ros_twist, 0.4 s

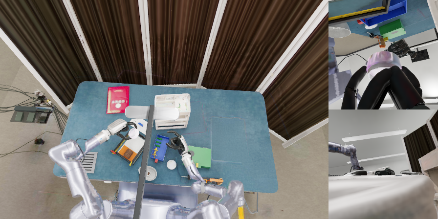R 392 -43 199, 15 78 61, 98 -5 -18, 67, tips -18 87 127, -32 138 145, -31 74 86, -43 74 67, -58 71 57. L 409 165 197, -30 -87 -38, 88 -41 26, 59, tips 24 87 128, 45 133 145, 34 77 77, 47 83 63, 62 81 51. Camera 10 -39 1320, 45 3 -89, 8 -100 1

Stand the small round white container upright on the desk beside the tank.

right_twist: {linear: {x: 0.000, y: 0.000, z: 0.000}, angular: {x: 0.00, y: 0.00, z: 0.00}}
right_gripper: {position: 0.073}
right_thumb: {thumb_x: 0.000, thumb_y: 0.000, thumb_z: 0.000}
right_index: {index_x: 0.000, index_y: 0.000, index_z: 0.000}
right_middle: {middle_x: 0.000, middle_y: 0.000, middle_z: 0.000}
right_ring: {ring_x: 0.000, ring_y: 0.000, ring_z: 0.000}
right_little: {little_x: 0.000, little_y: 0.000, little_z: 0.000}
left_twist: {linear: {x: 0.005, y: 0.127, z: -0.074}, angular: {x: 0.37, y: -0.04, z: 0.01}}
left_gripper: {position: 0.015}
left_thumb: {thumb_x: 0.000, thumb_y: 0.000, thumb_z: 0.000}
left_index: {index_x: 0.000, index_y: 0.000, index_z: 0.000}
left_middle: {middle_x: 0.000, middle_y: 0.000, middle_z: 0.000}
left_ring: {ring_x: 0.000, ring_y: 0.000, ring_z: 0.000}
left_little: {little_x: 0.000, little_y: 0.000, little_z: 0.000}
